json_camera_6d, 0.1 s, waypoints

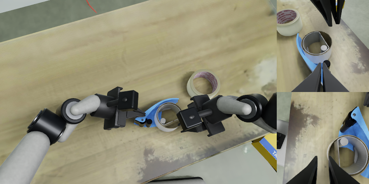R 122 94 644, -59 46 66, -36 -88 30, 16. L 7 60 643, 84 22 49, -6 95 -32, 2. Camera 726, 4 -32 -95
{"right": {"position": [0.122, 0.094, 0.644], "rotation": [-0.725, 0.065, -0.686, -0.362, -0.884, 0.298], "gripper": 0.016}, "left": {"position": [0.007, 0.060, 0.643], "rotation": [0.532, -0.240, -0.812, -0.059, 0.946, -0.319], "gripper": 0.002}}

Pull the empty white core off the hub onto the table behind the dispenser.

{"right": {"position": [0.110, 0.091, 0.647], "rotation": [-0.697, 0.065, -0.714, -0.375, -0.882, 0.286], "gripper": 0.017}, "left": {"position": [0.012, 0.060, 0.648], "rotation": [0.474, -0.251, -0.844, -0.066, 0.946, -0.319], "gripper": 0.003}}
